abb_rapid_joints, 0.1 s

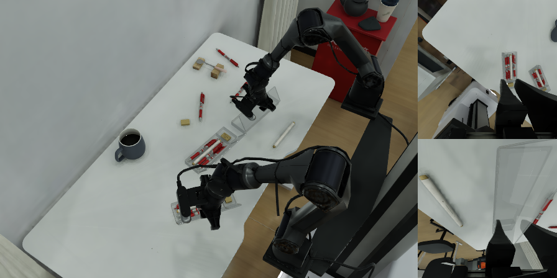R joints 29 134 -66 -29 41 -20, 312 -205 63, 0 -36 -93, 97 -24 9, 45. L joints 8 76 -30 2 32 -39, 233 338 217, 25 3 -97, 67 -72 15, 24. Camera -26 742 1232, 30 -50 -82, -86 -51 0
T_ROB_R: MoveAbsJ [29.2,134.1,-66.2,-29.4,40.9,-20.3], vmax, fine, tool0;
T_ROB_R: g_MoveTo 44.9;
T_ROB_L: MoveAbsJ [8.3,75.8,-30.4,2.1,32.5,-39.3], vmax, fine, tool0;
T_ROB_L: g_MoveTo 23.8;

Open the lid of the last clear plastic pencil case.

T_ROB_R: MoveAbsJ [24.3,138.1,-76.2,-14.7,50.8,-40.8], vmax, fine, tool0;
T_ROB_R: g_MoveTo 33.6;
T_ROB_L: g_MoveTo 24.4;
